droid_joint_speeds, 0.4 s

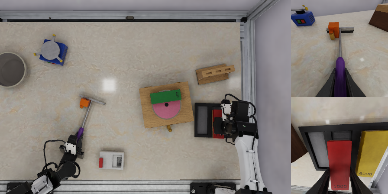R joints -7 96 63 -55 -6 -4, 291 -420 56, 3 10 -99, -5 -99 -10, 44. L joints -59 104 11 60 -36 -20, 243 187 15, 85 -28 -44, -32 -95 0, 20. Camera 355 -94 1230, 5 -1 -100, 0 -100 1

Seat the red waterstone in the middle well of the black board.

[0.01, 0.00, 0.01, 0.00, 0.01, 0.01, 1.00, 0.07, -0.65, 0.14, -0.64, 0.03, 0.13, 1.00]
